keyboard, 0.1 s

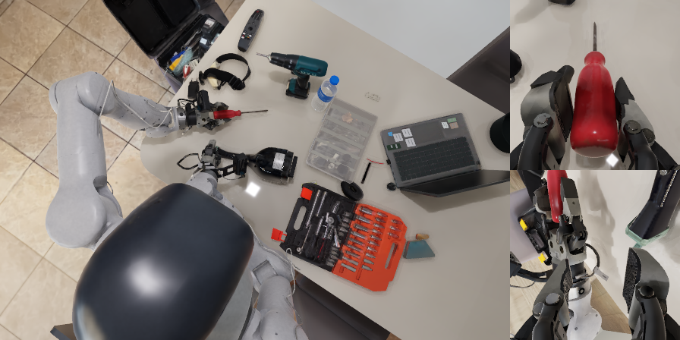R -142 982 244, 6 65 76, -6 76 -64, 50. L -103 1031 381, 95 25 19, 19 2 -98, 32. Camera 1086, 0 99 17, 100 0 0

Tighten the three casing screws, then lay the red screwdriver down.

L> f3 s1 x32
